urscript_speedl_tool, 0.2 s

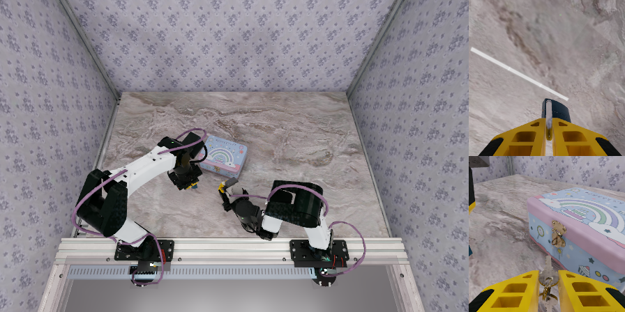R -36 876 385, -52 16 84, 85 -4 53, 14. L -162 869 387, 7 100 1, 83 -6 55, 4. Camera 945, 0 86 50, 100 0 0

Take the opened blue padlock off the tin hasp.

speedl(in_tool([0.027, 0.046, -0.056, 0.21, -0.02, -0.02]), a=5) # right
rq_move(234) # right
speedl(in_tool([0.004, -0.002, 0.028, -0.03, -0.01, 0.00]), a=5) # left
rq_move(255) # left
